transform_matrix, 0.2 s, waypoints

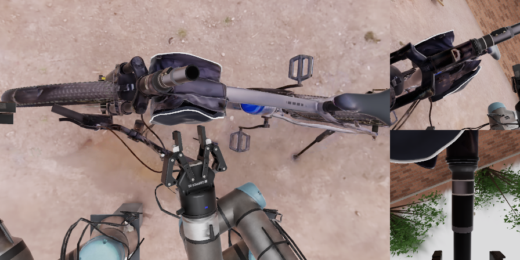R 327 -3 938, 96 12 27, -21 92 33, 47. L 376 368 886, -2 -93 -36, -48 -31 82, 54. Camera 299 21 1610, 5 -5 -100, -1 -100 5
right matrix: 0.203 -0.210 0.956 0.327 0.370 0.921 0.123 -0.003 -0.906 0.329 0.265 0.938; gripper: 0.047
left matrix: 0.876 -0.481 -0.023 0.376 -0.194 -0.309 -0.931 0.368 0.441 0.820 -0.365 0.886; gripper: 0.054

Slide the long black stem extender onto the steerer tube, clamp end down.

right matrix: 0.206 -0.210 0.956 0.323 0.369 0.921 0.123 -0.003 -0.906 0.327 0.267 0.936
left matrix: 0.881 -0.472 -0.024 0.376 -0.194 -0.315 -0.929 0.369 0.430 0.824 -0.370 0.887
